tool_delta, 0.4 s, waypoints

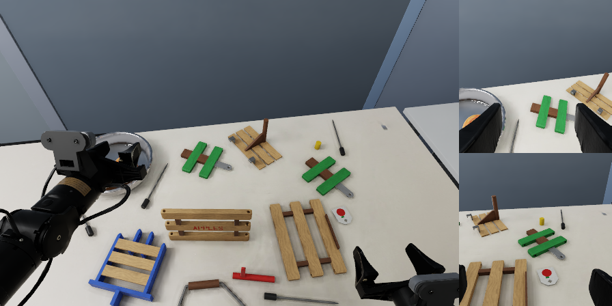R 295 553 227, -11 17 98, 99 8 9, 100. L -211 434 381, 19 30 94, 98 -12 -16, 61. Camera 746, 0 76 65, 100 0 0

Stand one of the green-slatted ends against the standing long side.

L476504562499481506487
